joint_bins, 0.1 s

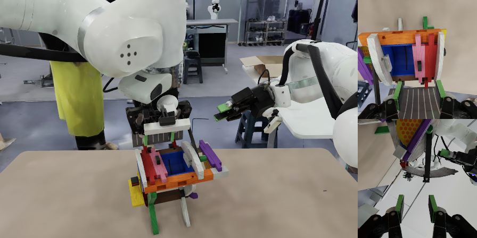R joints 9 48 -13 -61 81 65 124, 637 -124 234, -45 88 -16, -53 -11 84, 44. L joints -19 -4 -25 -110 14 115 115, 451 41 254, 25 9 -96, -30 95 1, 55. Camera -90 -28 567, 90 3 -44, 3 -100 -2

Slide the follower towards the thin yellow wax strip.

128 128 128 128 128 128 128 201 128 127 128 129 128 126 128 208
